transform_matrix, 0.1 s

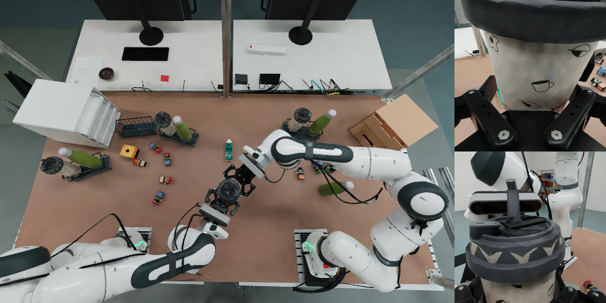R 257 -16 354, -69 69 -22, 71 70 0, 80. L 277 -22 313, 86 -44 -25, -45 -89 2, 87. Camera 181 -8 1168, 30 -1 -95, 0 -100 1
right matrix: -0.157 0.709 -0.687 0.257 0.156 0.705 0.692 -0.016 0.975 0.001 -0.221 0.354; gripper: 0.080
left matrix: 0.236 -0.450 0.861 0.277 -0.096 -0.893 -0.440 -0.022 0.967 0.022 -0.254 0.313; gripper: 0.087

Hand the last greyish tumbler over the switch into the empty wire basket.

right matrix: -0.158 0.709 -0.687 0.257 0.156 0.705 0.692 -0.016 0.975 0.002 -0.222 0.354; gripper: 0.039
left matrix: 0.235 -0.457 0.858 0.272 -0.114 -0.890 -0.442 -0.025 0.965 0.006 -0.261 0.312; gripper: 0.048
